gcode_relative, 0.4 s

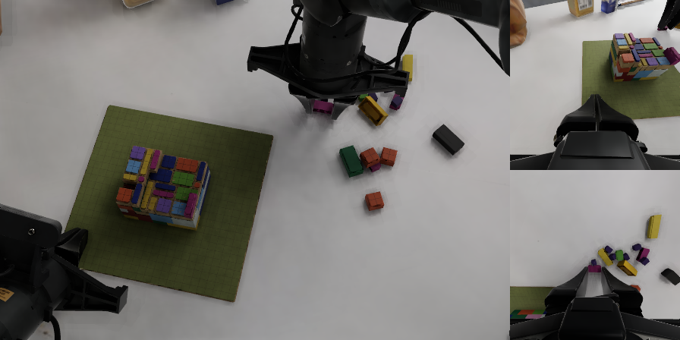R 350 -160 19, 0 0 -100, -47 -88 0, 22. L 270 133 13, 62 -40 -68, -54 -84 0, 0. Camera 8 -3 688, 39 -9 -92, -27 -96 -2

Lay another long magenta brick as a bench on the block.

T1 G91 G1 X-5.2 Y6.3 Z6.1 A-1.1 B-2.4 C12.9 S15.8
